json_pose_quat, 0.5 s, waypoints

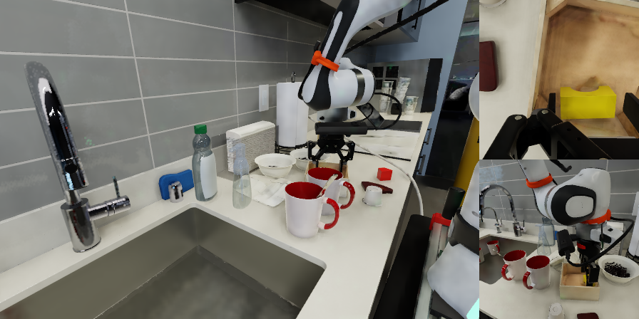R 368 -265 212, -1 1 -100, 86 51 -1, 72. Camera 94 462 519, 64 -69 -33, -74 -67 -4
{"arm": {"position": [0.368, -0.265, 0.212], "rotation": [0.008, -0.497, -0.868, 0.000], "gripper": 0.072}}

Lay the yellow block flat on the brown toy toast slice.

{"arm": {"position": [0.369, -0.269, 0.193], "rotation": [0.001, -0.483, -0.875, 0.000]}}
